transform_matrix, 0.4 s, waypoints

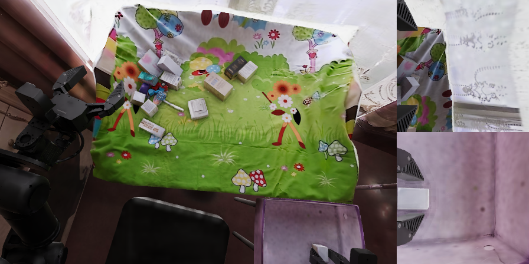R 158 -533 40, 30 5 -95, 18 -98 0, 54. L 487 237 351, 96 -13 -26, -14 -99 -2, 108. Camera 243 -72 856, 27 6 -96, 25 -97 1
right matrix: 0.937 0.177 0.301 0.158 0.169 -0.984 0.052 -0.533 0.305 0.002 -0.952 0.040; gripper: 0.054
left matrix: 0.258 -0.138 0.956 0.487 -0.056 -0.990 -0.128 0.237 0.965 -0.020 -0.263 0.351; gripper: 0.108

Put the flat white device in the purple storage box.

right matrix: 0.933 0.190 0.306 0.166 0.180 -0.982 0.060 -0.525 0.312 0.000 -0.950 0.184; gripper: 0.083
